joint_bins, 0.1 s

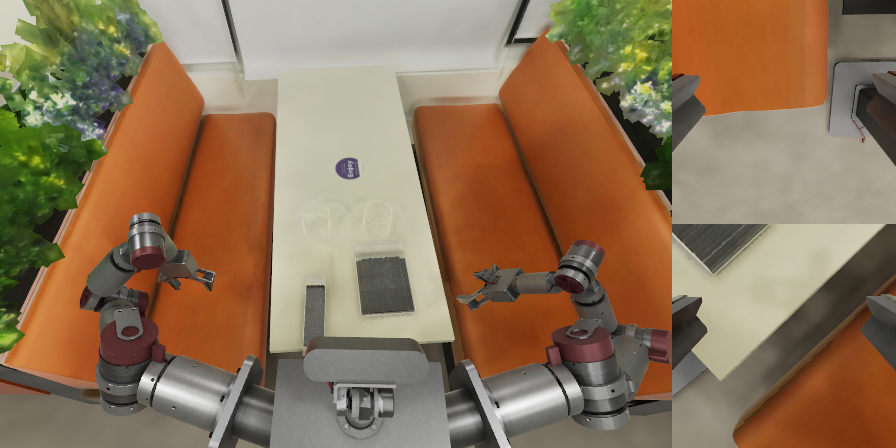R joints 125 -37 -84 -121 80 111 1, 337 -342 183, 33 33 -88, 77 -63 5, 82. L joints 35 47 -64 -115 -80 129 -70, 314 464 197, 0 0 -100, -1 -100 0, 82. Camera -129 32 1257, 54 2 -84, 2 -100 -1

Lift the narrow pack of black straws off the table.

117 118 130 131 123 109 116 253 128 128 128 128 128 128 128 254
